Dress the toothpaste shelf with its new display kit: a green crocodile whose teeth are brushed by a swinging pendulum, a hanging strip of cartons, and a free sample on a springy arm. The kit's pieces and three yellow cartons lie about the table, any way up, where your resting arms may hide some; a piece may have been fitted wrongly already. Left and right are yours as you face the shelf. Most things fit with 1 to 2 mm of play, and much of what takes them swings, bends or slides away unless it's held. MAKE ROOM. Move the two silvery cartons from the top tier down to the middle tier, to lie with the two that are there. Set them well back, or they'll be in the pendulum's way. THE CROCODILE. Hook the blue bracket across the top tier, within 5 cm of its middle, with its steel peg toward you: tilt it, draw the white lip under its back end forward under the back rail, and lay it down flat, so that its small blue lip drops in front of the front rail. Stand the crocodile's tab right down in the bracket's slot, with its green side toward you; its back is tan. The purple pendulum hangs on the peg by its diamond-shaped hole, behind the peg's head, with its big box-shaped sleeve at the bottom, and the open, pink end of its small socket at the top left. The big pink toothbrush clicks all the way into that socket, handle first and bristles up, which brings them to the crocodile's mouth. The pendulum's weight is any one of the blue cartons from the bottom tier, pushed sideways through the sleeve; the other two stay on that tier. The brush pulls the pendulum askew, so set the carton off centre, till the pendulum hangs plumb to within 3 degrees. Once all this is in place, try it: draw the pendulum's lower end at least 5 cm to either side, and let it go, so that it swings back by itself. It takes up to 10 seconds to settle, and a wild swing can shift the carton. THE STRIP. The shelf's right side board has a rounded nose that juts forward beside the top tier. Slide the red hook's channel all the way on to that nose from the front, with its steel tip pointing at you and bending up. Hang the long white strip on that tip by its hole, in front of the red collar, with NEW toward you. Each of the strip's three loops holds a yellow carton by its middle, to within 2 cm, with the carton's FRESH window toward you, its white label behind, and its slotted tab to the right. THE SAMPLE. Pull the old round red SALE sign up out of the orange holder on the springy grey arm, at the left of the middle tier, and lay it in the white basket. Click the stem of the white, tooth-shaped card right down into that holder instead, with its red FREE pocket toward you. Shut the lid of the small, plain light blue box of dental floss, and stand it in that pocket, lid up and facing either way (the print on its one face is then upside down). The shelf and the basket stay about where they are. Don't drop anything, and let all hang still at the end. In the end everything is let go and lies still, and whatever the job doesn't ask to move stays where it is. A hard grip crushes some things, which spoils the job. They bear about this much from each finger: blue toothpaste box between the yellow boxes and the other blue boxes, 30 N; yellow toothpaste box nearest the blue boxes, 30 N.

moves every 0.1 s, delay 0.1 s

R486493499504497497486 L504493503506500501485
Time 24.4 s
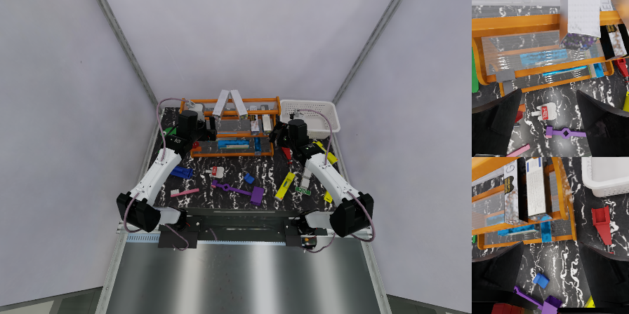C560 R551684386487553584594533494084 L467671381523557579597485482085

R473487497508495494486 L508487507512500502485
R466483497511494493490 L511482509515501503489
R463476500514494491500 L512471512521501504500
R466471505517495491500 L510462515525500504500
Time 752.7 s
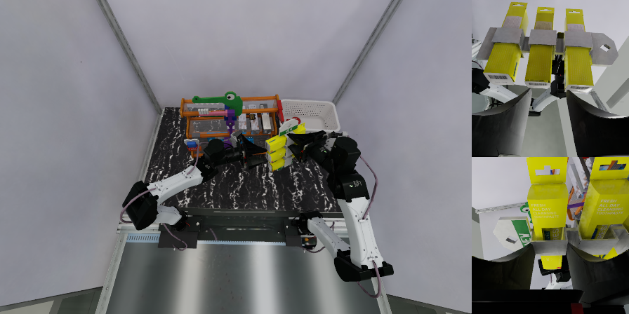C560 R551642353455527585512596476047 L527655340598497517493404525054

L507489503502499497500
L507490503502499498500
L507490503502499497500
L507489502502499497500
L507490503502499497500
L507490503502499497500
L507489502502499497500
L507489502502499497500
L507489503502499497500
L507490503502499497500
L507490503502499497500
L507489502502499497500
L507490503502499498500
L507489503502499497500
L507490502502499497500
L507490502502499497500
L507490503502499497500
L507490503502499497500
L507490502502499498500
L507490502502499497500
L507490503502499497500
L507490503502499498500
L507489502502499497500
L507490503502499497500
L507490503502499497500
L507490502502499497500
L507490503502499498500
L507490502502499497500
L507490503502499497500
L507490503502499497500
L507490503502499498500
L509489503502499498500
L511488504502499498500
L512488505502499498500
L513489505
L512491505
L510492504
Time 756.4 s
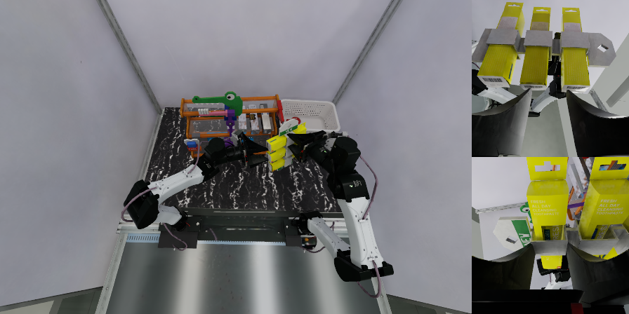C560 R551642353455527585512596476047 L528653340598497517492403525054

L509493503
L508493503
L501494501
L496494499
L491495497
L492496496
L491497495
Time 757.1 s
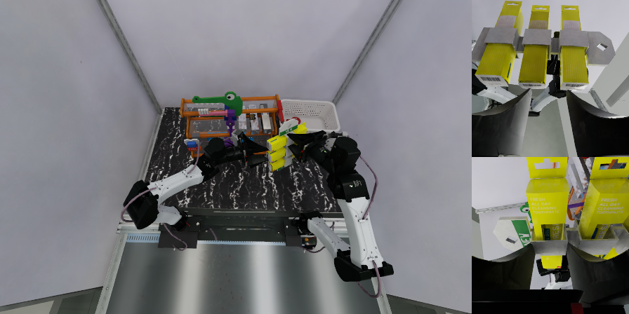C560 R551642353455527585512596476047 L528653339598496517492403524054

L492498498
L492501499
L492501498
L492500496
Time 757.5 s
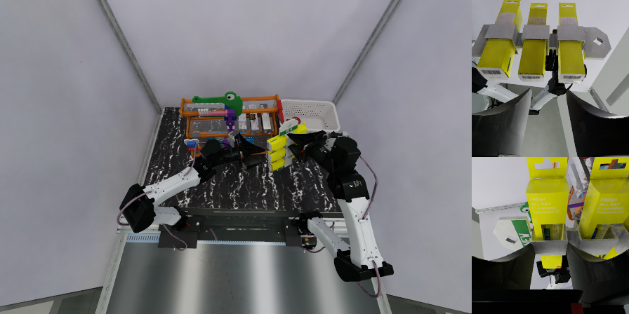C560 R551642353455527585512596476047 L525652339598495518491403524054

L492500495
L495500497
L497500499
hold
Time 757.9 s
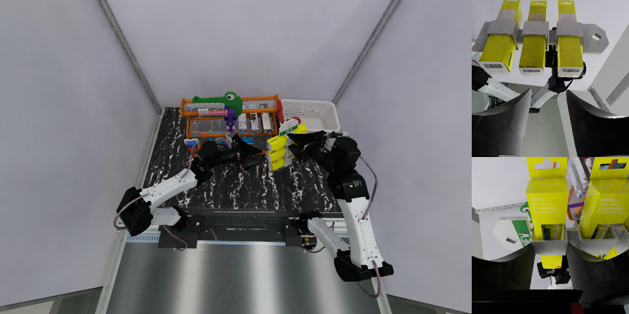C560 R551642353455527585512596476047 L522652337598495518491403523054

hold
hold
L491498490
L480495480
R503504505503504501490 L467496479501498504530
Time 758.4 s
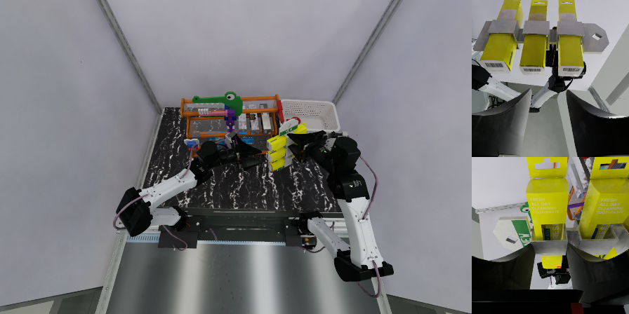C560 R551642353455527585512596476047 L521653336598496518491403524054

R506508509506508502490 L460495484503496508530
R508515511508511503490 L458503497505494515521
R508518513508512503490 L459517505504493522500
R507510512507510503490 L473520507501496521500
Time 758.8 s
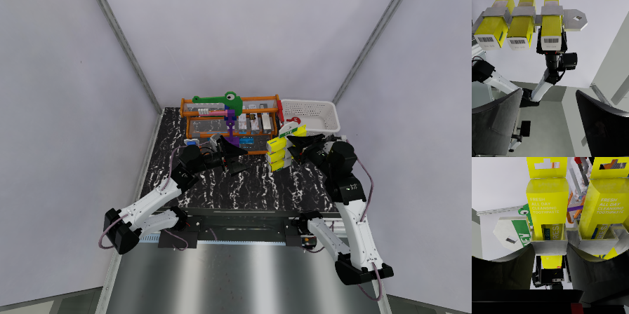C560 R552646353458525587511597477047 L507649332597499524495402518084

R507506513508511503490 L472517506502497522500
R508505513509511504490 L469515503503498522500
R506504511509510504490 L472511502503498518500
R508507511508510504490 L468509500505497519500
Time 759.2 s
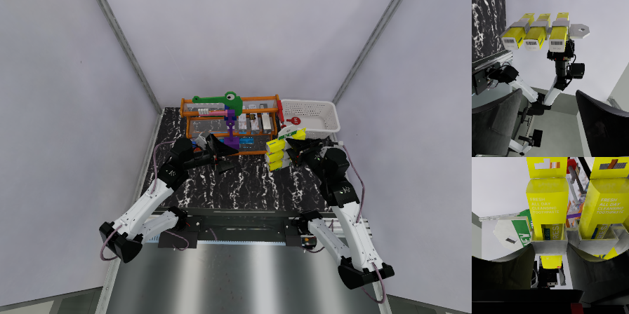C560 R553652355464522591509598480047 L497653336593518531513402516084

R508507512509511504490 L466510498505498521500
R507503510509510504490 L471508499504499518500
R507506510508511504490 L466508502505498520500
R508505510509511504490 L466512500504499522500
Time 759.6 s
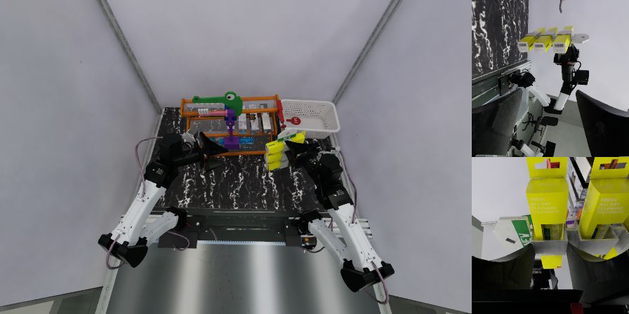C560 R554658357469519593508598482047 L486654337587531538529405512084

R509502510509510504490 L471510500503500518500
R510505510509511504490 L468511502504499520500
R510505510509512505490 L466514501503499522500
R508502508509510505490 L471510501503499518500
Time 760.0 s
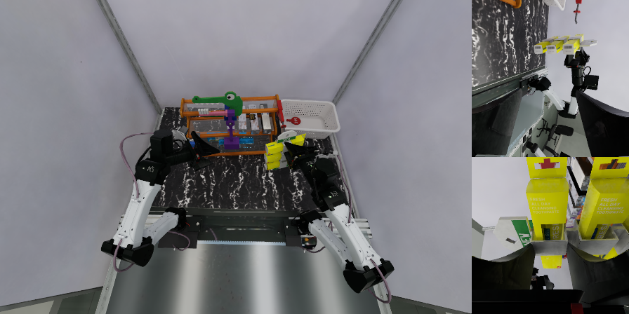C560 R555663358475516596506599485047 L476655339578544544545411509084

R508504508509511505490 L467509503504498520500
R510504509510512505490 L463512504504497522500
R509501508510511505490 L468509505503497519500
R510503508509511505490 L465509507504497520500
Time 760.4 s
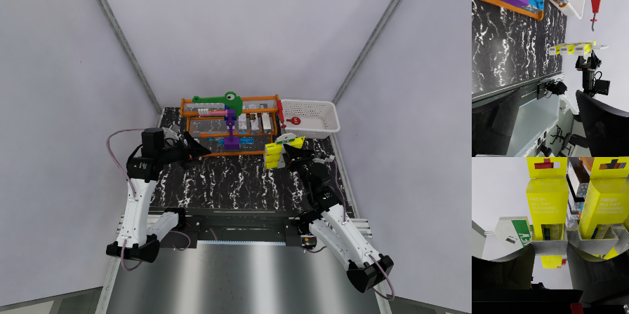C560 R555669360481512597505599489047 L466657340568555550559420508084

R510503508510511506490 L462511506504496522500
R509500507510509506490 L466508506504496519500
R507503507509509506490 L463508507505496520500
R506504508508508505490 L461508507505496522500
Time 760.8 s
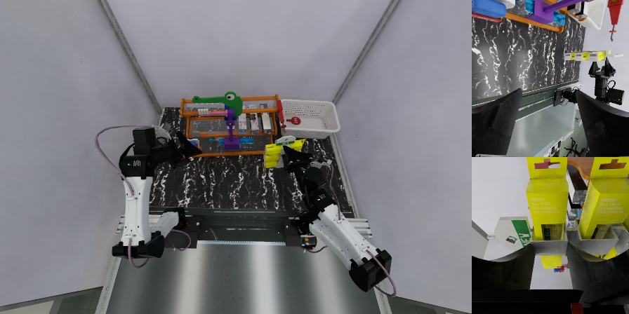C560 R557673361486508599503600493047 L457659342555563555572431508084

R505501507508507505490 L466506507504496519500
R506502509507507505490 L462505509504496520500
R508500511507508504490 L459506509504495522500
R507497509506507504490 L464505509504495518500
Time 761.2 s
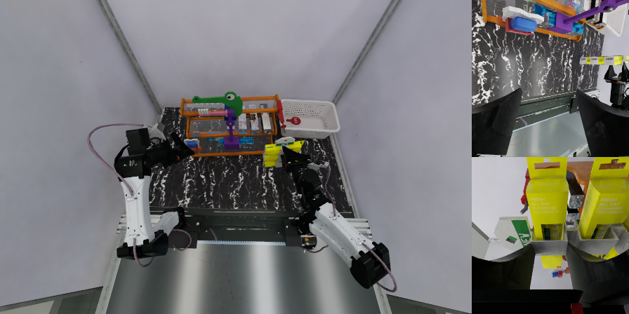C560 R557677363490505599502600495047 L447661343541568561582443508084

R506498510505505504490 L461505509504495520500
R505498511505504503490 L458505510505495522500
R505498510504503503490 L463503509505496519500
R505501511503503502490 L460504511506495521500
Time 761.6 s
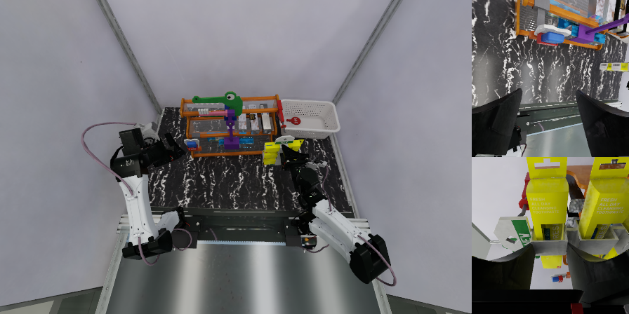C560 R557678366493503600501600497047 L437663345525571565590458511084

R506501511503503502490 L457505513507495522500
R504499509503503502490 L463504512506495519500
R504498506503502502490 L460503513506495520500
R504494502504502502490 L462501514506495519500
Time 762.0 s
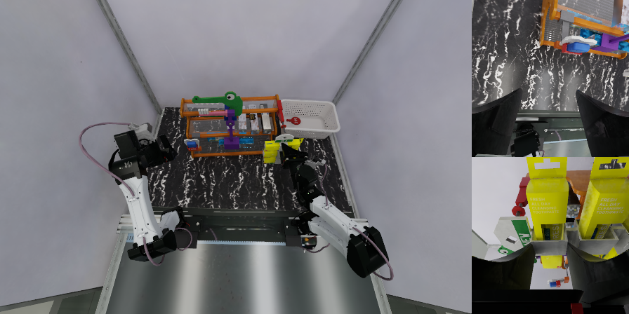C560 R557681369494505600502600495047 L427665346510571570595473514084

R504492501504501503490 L461502514506495519500
R504493500504502502490 L470499512505496515500
R504495500503502502490 L474497511505496513500
R504495500503502502490 L476496511505497512500
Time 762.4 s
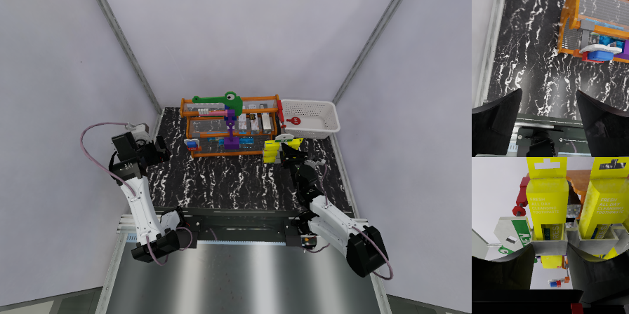C560 R557680369494504600501600496047 L419667348498569572598486517084

R504495501503502502490 L476498510505496511500
R504495500503502502490 L478498509504496510500
R504495500503502502490 L481497509504497509500
R504495500503502502490 L482496509504497509500
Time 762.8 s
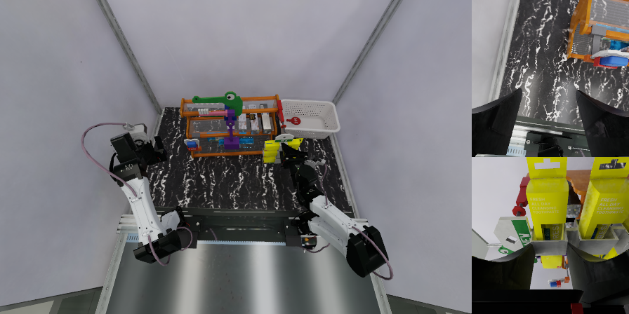C560 R557680369494504600501600496047 L415668349491567574598493519084

R504495500503502502490 L483497508503497508500
R504495500503502502490 L483497508503497508500
R504495500503502502490 L485497507503497507500
R503497500502502502490 L487497507503497505500
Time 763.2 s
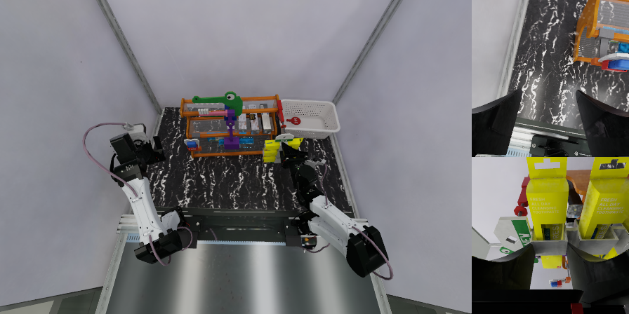C560 R557679369494503600501600497047 L412668349486565575598498520084

R503499500 L490496506502498504500
R503501501 L492495506502498503500
R503502501 L493495505502498503500
R502502501 L494496505502498502500
